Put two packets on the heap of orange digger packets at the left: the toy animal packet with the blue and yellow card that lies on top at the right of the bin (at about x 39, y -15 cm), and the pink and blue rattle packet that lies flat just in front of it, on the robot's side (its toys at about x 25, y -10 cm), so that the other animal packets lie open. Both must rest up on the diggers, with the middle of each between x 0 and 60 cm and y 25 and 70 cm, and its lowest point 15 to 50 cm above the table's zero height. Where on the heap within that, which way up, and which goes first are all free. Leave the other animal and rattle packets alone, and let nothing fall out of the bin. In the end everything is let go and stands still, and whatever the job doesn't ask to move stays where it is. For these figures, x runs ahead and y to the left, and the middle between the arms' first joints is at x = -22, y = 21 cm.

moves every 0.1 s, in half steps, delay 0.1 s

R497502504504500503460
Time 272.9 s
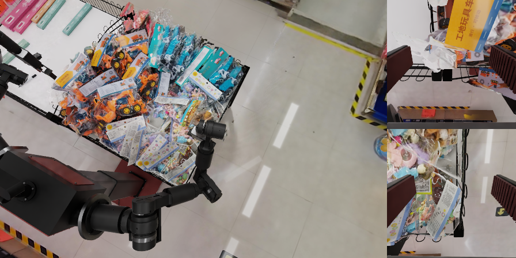C577 R508791303503600502587498451086e507761251 L295767392498600499589501454088e251740388

R497506508506500503460 L496498502
R495512512511500508460 L496498502
R492514515516500509477e507516462
R488518520521502514500e505524450
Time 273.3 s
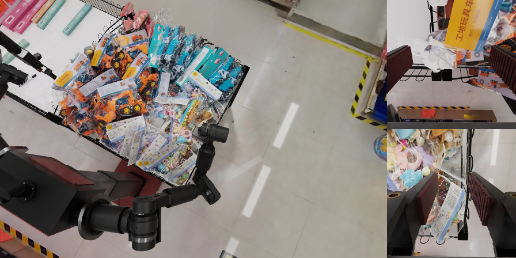C577 R507792305499600508587505450035e506763248 L295767392498600499589501454087e251740388

R489522522525500516500
R485524524526500520500
R484526525529502521500
R484528525529504521500
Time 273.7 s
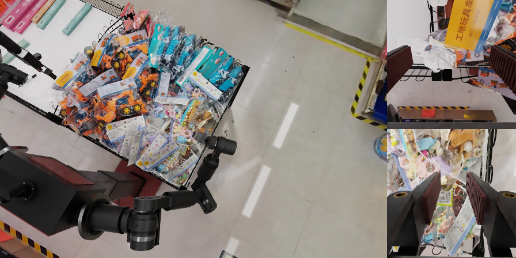C577 R504796310486596526584525452032e503770238 L295767392498600499589501454087e251740388

R483528523527504522500e458544438
R482526525527502522500e458540438
R484528525529502521500
R483526523527504522500
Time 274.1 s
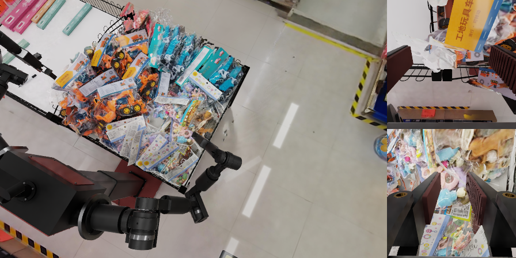C577 R500801315472585546578548459032e494779227 L295767392498600499589501454087e251740388

R483528523527504522500
R484526525527504522500e451524447
R483526523527504522500e459518447
R485526519523502517500
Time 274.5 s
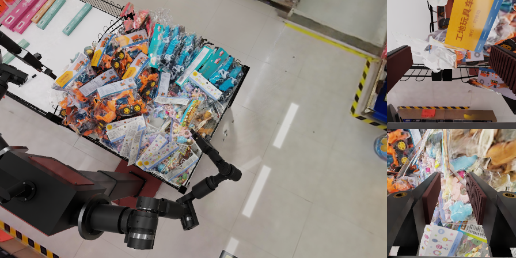C577 R497805321462568563568567470032e483786218 L295767392498600499589501454087e251740388

R484522517520502517500
R488516515516502514500
R490516515514502513500e486504473
R492512511511502508500e498500470
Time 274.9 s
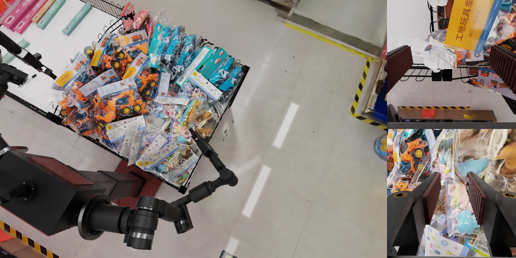C577 R494809324456553572559578479032e476788214 L295767392498600499589501454087e251740388

R494512506507500505500
R494508506506500503500
R497506506
R497504504e509498486
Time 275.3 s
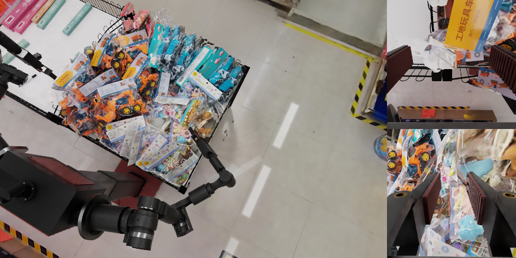C577 R493810325454547575556581483032e474788210 L295767392498600499589501454087e251740388

Re511496487
R498504501
hold
hold
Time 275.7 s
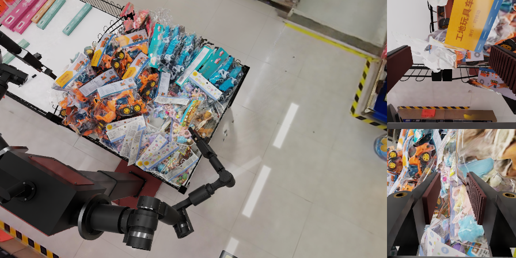C577 R493810326454546576556581484032e475788209 L295767392498600499589501454087e251740388

R492514511
R487526523
R480534531
R476538535
R477532533
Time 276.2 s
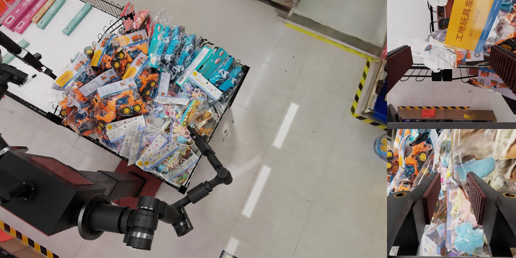C577 R491816330454547576556581484032e473789211 L295767392498600499589501454087e251740388

R480524531
R482518530
R482518530
R482514525
